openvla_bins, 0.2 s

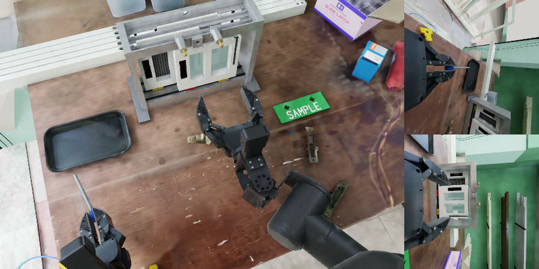R 48 -102 748, -29 -85 43, 96 -25 15, 95. L -239 180 706, -45 -48 76, 83 -54 15, 16. Camera 783, 0 -45 -89

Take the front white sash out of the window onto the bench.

127 128 127 129 128 127 224 121 137 135 123 120 130 0
